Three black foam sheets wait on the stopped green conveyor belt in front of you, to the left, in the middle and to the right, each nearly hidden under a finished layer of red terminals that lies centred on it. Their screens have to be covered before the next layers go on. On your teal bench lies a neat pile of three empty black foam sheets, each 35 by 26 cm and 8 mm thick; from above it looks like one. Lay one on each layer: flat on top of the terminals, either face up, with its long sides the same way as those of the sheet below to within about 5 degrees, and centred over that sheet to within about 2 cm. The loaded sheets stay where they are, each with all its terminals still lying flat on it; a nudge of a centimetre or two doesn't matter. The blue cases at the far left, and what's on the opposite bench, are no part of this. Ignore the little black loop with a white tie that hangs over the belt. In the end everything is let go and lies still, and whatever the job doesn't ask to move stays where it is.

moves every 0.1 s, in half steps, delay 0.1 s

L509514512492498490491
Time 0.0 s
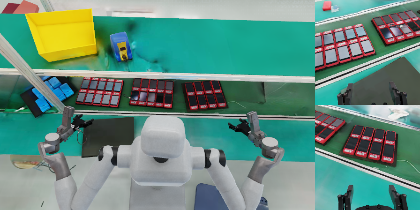C562 R623760360474560576594499534070e606751244 L402760365533558575592498462070e412744245

L520528522484498483492
L540556546467496470483
L556580564451492459487
L568590574445490459481
L568592578440486464487e404462633
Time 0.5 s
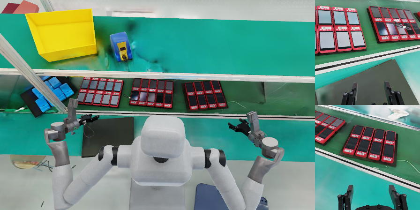C562 R623760360474560576594499534070e606751244 L411773375544567560590464474050e399743259

L560594571442486474488e410424631
L555612568437482478494e415388650
L546628555443482486500e431380650
L531636539448484495500e452374650
L507606512467492503500e478410608
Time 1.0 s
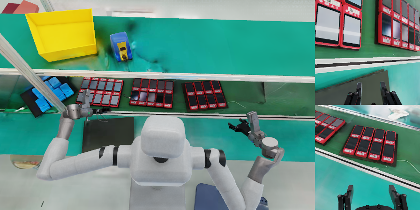C562 R623760360474560576594499534070e606751244 L425793392554575538580440503035e382729286

L496562501484496504500
L500528500494498500500
L500512496
L499504498
hold
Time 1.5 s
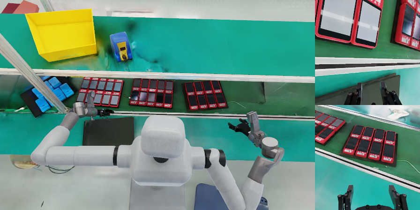C562 R623760360474560576594499534070e606751244 L426804393553579531580442512035e380717301

hold
L499508498
L500514500
L499526498
L499534496
L499528487
L500518483
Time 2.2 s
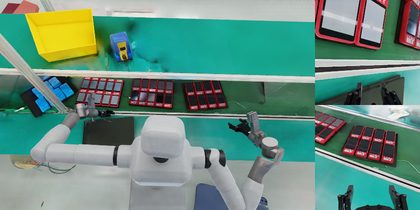C562 R623760360474560576594499534070e606751244 L426809393553579531580442512035e380716303

L503506475
L503502469
L506496467
L506496465
L506496467
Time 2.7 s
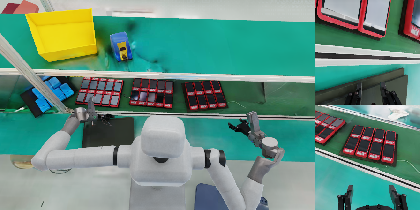C562 R623760360474560576594499534070e606751244 L426811386552580531581442512035e380721295

L505498470
L504496477
L503496481
L500486483
L500476483499498498500e505504470
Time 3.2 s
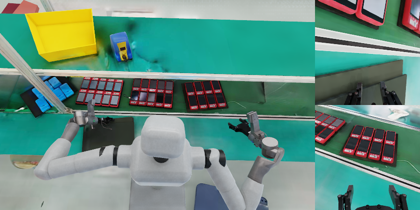C562 R623760360474560576594499534070e606751244 L427809380552579531581442512035e382728285

L495470476499482487500e515510445
L490472465498470479500
L483484457497458467500
L480488456498448458500
L476494451497444454500e555506401
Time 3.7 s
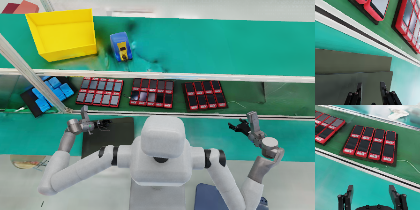C562 R623760360474560576594499534070e606751244 L425803373558569543562428531035e389732268

L475496448499446453500e559498410
L468500431503450458500
L460502417507452463500
L458504400512456471500
L454504391515458477500
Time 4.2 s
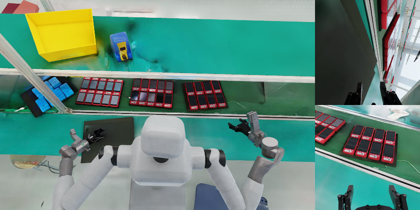C562 R623760360474560576594499534070e606751244 L418801356555544571514411544035e408734244

L454504385514466486500
L456504384511474496500e585480455
L462502384510482503500e556462469
L473508377505490507500
L479510381503494507500
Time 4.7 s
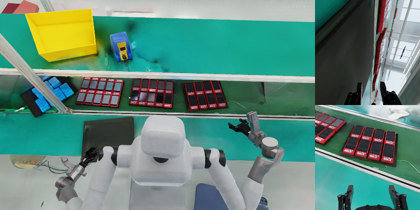C562 R623760360474560576594499534070e606751244 L409802327541531586499406534035e431732230

L483512388502498510500
L491510418499500507500
L495508444498500505500
L498504473e510498498
L500504489e510506498
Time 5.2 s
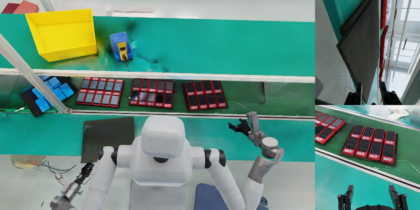C562 R623760360474560576594499534070e606751244 L406803307538532587506406533035e434725228

hold
hold
hold
L498508501501498497500
L498518501502500495500
L501536504505502491500
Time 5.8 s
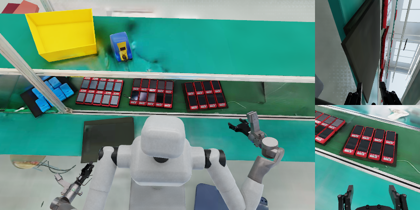C562 R623760360474560576594499534070e606751244 L406805306538531587505405532035e435727228

L502548510509502490500
L508546520507500491500
L514536531503500492500
L517522538
L519510542
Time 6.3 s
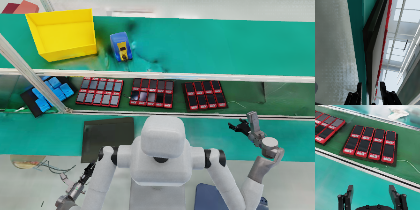C562 R623760360474560576594499534070e606751244 L408814310540525588498404528035e430736232

L516502535e497504503
L510498524e492498501
L510502509500502500465
L505502502500502500465
L502502499500502500478
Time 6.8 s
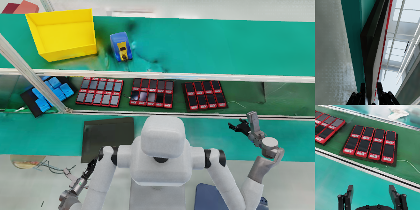C562 R623760360474560576594499534070e606751244 L410815316540524588498404527017e430737232

L502502499500500500488
L502504499500500500488
L502504499500500500488
hold
hold
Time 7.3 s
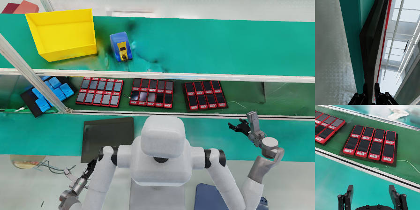C562 R623760360474560576594499534070e606750244 L410815316540523589498404526012e430737232

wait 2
L501488502
L501476504504500500490
Re505474485 L502446516512500502490
Re506468483 L503426525518500502490
R501504497 L516422552515502500491
L527430573509502501493
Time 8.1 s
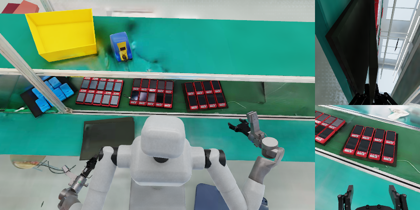C562 R623761360474560575594499534070e606748242 L411805320541517590498402520007e432735231

R495502504501504504500 L542434595507504501494
R491506506501506508500e497484488 L550440609507504501494
R469522519500516526488e483508494 L564452612507504501494
R455538527499526541488 L574464610506504500494e494528511
R435546537503530555483 L585474606506504498494e481530516
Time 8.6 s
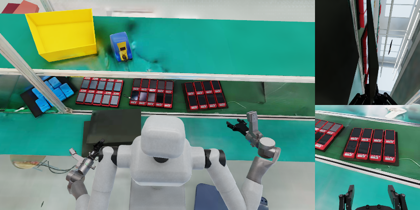C562 R620764363474557578596511525063e603750242 L423794345542516589500402518006e437741232

R429548543503534561489 L595484602504508499494
R424548547503534566486 L593484603506506498494
R422546548503532568490e398574536 L592482606507506497494
R422544548504530569487e393556534 L593482605507506497494
R422550542501528568492 L593480605506506498494
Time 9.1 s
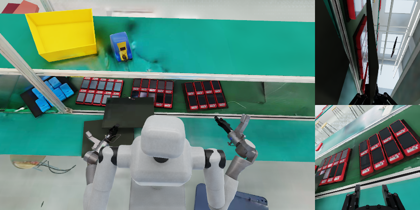C562 R603776374471541587579561498041e582770250 L445794370546516587501402518006e435754239

R413542537501526566495 L593480603506506498494
R401532533502524564500e373502516 L593478603507504497494
R390522527502522559500e431462456 L599482592505504496494
R382526517499520556500 L605484579505504496494
R375534511495516552500 L612484561505502496494
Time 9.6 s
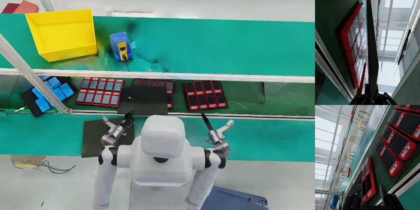C562 R580783385474521594533594488035e556773254 L469793394549516586502401517006e437772256

R376530513497514551500e501460454 L618486548
R383530521497508540500e509484479 L622486542
R391534528494504528500 L620488543e527530556
R408524539495502515500 L610488538e512526558
R417518546497500508500e507528534 L602490530
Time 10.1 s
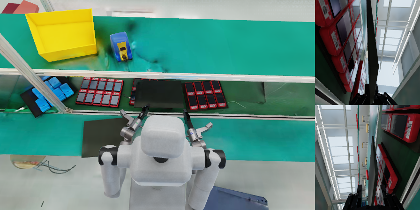C562 R552787392477513596502599487035e554769248 L497793406549514586501401516006e446782269

R442516534e523526525 L566490521
R460516518 L538490515e488510530
R484516504 L512494508e476506520
R497514497494502502500e512502497 L505494502
R504516494494504502500e513500495 L499494503
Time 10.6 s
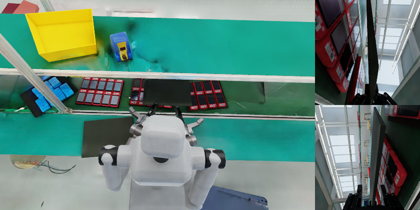C562 R541788399476511596500599488035e555774254 L510792409550514586501401516006e447785277

R501516493494502502500 L499494503
R501516493494500502500 L498496501
R503516492494500502500 L498496501
R504514494 L498496501
R503508497 L498496501
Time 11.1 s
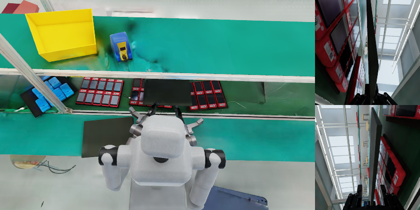C562 R541789399476513596500599487035e557774254 L510792409550514586500401515006e447785277

R501504497
hold
hold
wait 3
R499500507
R496502512
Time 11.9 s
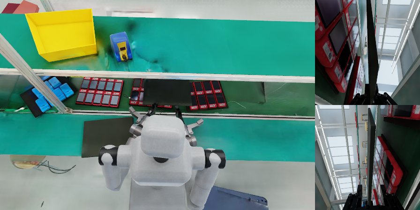C562 R541790399476514596500599486035e558774254 L510792409550513586500401515006e447785277

R494502528e533522528
R490504539e544530541
R485502543
R485502545
R490500534e531522539
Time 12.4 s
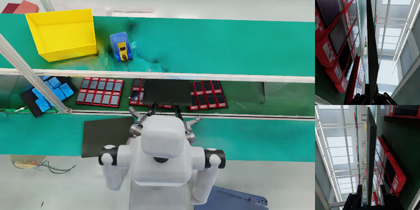C562 R539791406477514596500599485035e563779261 L509792409550513586500401515006e447785277

R493498525e545516532
R494500511499498498465
R495500504500500500465
R498498501501500502478
R498500501500500500494
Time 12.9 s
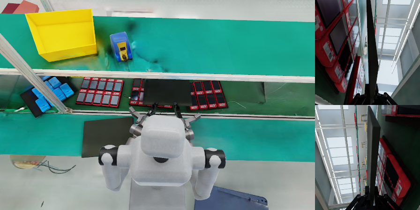C562 R538792410477514596499599485007e568781266 L510792409550513586500401515006e447785277

R498500501500500500494
R498500501502500499494
hold
hold
hold
hold
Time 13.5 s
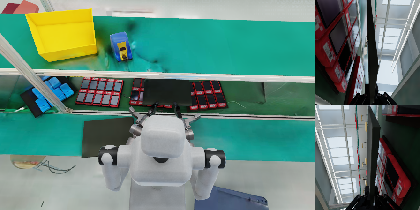C562 R538792410477514596499599486006e568781266 L509792409550513586500401515006e447785277

L500500500500500500529
L500500500500500500529
L500500500500500500522
L500500500500500500506
hold
hold
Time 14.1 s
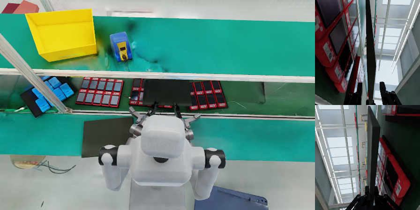C562 R538792410477514596499599486006e568781266 L509792409550513586500401515034e447785277

hold
R504498505 L498500494
R506498509 L493500488
R523500519e546508523 L477500475497500503500
R538502526498498501494e562510531 L464500463495502504500e448484473
R574502524499494498494 L434506464488506513500e430480476
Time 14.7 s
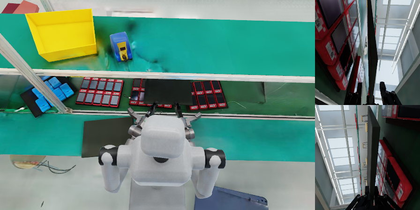C562 R541792412477514596498599485006e572782268 L506791406550514586500401516034e443783275

R604502519499494498494 L410516469481508523500
R632504512500494496494 L387512481478508526500
R637504508500492496494 L377514484475512529500
R642508506499494496494 L371512489477512533500
R642508506499494496494e559484513 L370510494477512535500
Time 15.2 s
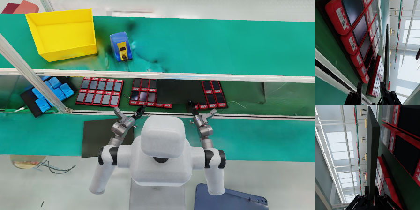C562 R567792416469514594499599485006e590780272 L482795399552541575522409535034e425777273

R640506507499494496494e558482520 L372510493477514535500
R643504508499496498494 L370512494477514535500
R631506506499496498494 L368516492475514534500e428456541
R623510505 L366514493475514534500e427446544
R604514502 L369514496478514532500
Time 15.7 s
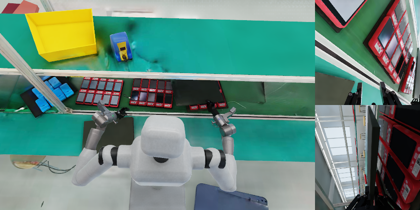C562 R600794416463515592501599484006e604775277 L452799395546570554551429549034e405768283

R591516500 L373518495480514530500
R560512500 L391526496487510520500
R539506502 L405532499493504514500e464448506
R516500502 L438530497493500505500e474462500
R509498501 L457526495
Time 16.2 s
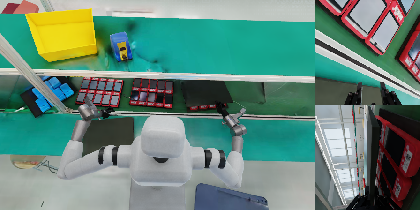C562 R615798416464515592501599484006e610772281 L426805394537584541567446550034e392755288

R503498501 L482514498
L493506499
hold
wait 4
R500506500 L498508501
R500512500500498500494 L496516501
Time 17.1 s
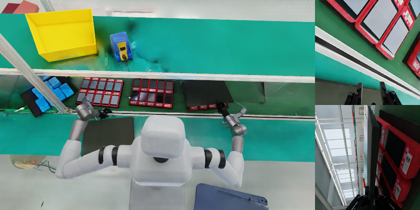C562 R616797417464515592501599484006e611772281 L422807394536585540568447551034e391753289

R499526498491498499514 L495526504
R499536498484500498508 L498532505
R500532496481500497510 L499526496
R499528492480500497500 L500516489
R501514480487500499505 L503508480
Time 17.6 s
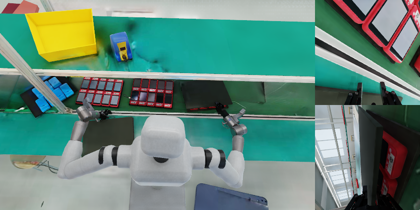C562 R616804416464526590502596473016e612771281 L421813394536585540568447551034e393755288

R501508470494500500500 L504502473
R506500455497500499510 L506502465
R504490445497500499509 L504504462
R504470440498500501511 L504504462
R503456436498500501507 L505504464
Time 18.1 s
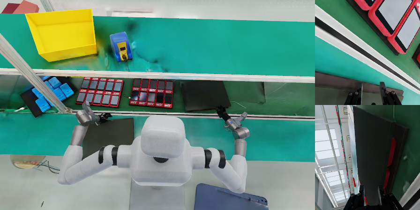C562 R617803407464530588503595469028e612769274 L421813388536584540567447551034e394756282

R501452437 L504504473
R499456438 L503502480e497486482
R497472456e481494462 L500490478500500500500e495480476
R500488472e481502480 L498476473501498497500
R497496488 L492468462510490481500
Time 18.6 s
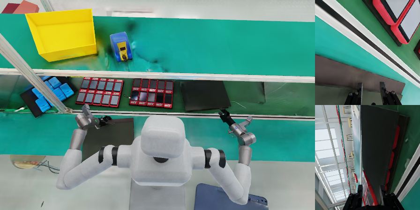C562 R618792394464530588503595469033e610764262 L422811382537584541567446551034e396754274

R500500494 L486470449515484468500
R499504496 L477480432518474454500e569500393
R499504496 L473486422521470444500e578494398
R499504496 L462500403518466448500
R499504496e486512503 L457502399516464455500
